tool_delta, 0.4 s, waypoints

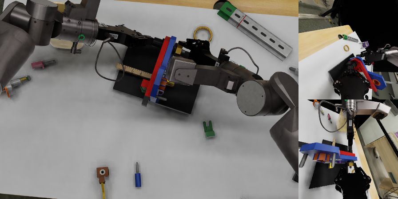R 73 1006 321, -55 64 54, 28 -47 84, 26. L 0 1008 348, 87 50 1, 42 -71 -57, 0. Camera 1087, 0 98 20, 100 0 0

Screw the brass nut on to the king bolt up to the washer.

R502504500524500524494 L500500500500500500500
